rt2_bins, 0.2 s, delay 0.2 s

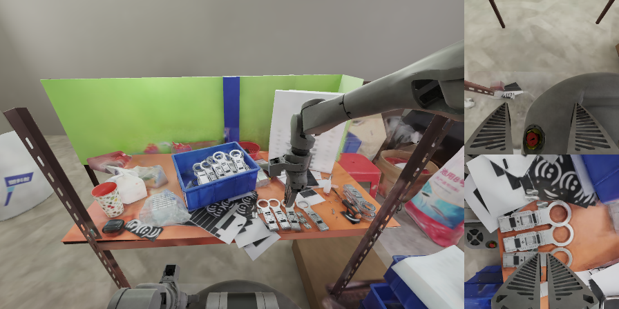R 426 -192 45, 3 1 -100, 100 -2 3, 11. L 215 224 -228, 41 0 -91, 0 -100 0, 119. Base. Camera -121 24 588, 86 1 -50, 0 -100 -1

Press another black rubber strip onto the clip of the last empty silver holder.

0 122 162 127 129 127 112 227 128 128 128 128 128 128 3 128 128 128
